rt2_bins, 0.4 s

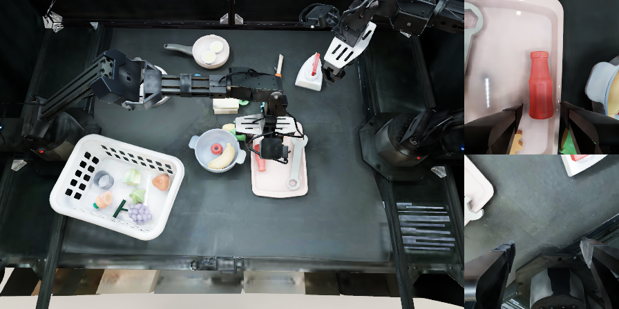R 131 -267 167, -1 0 -100, 77 -64 -1, 62. L -12 -87 26, -24 7 -97, -6 99 8, 43. Camera -318 -13 784, 35 0 -94, 2 -100 0

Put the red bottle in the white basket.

0 128 128 128 128 128 128 0 128 129 126 128 128 129 83
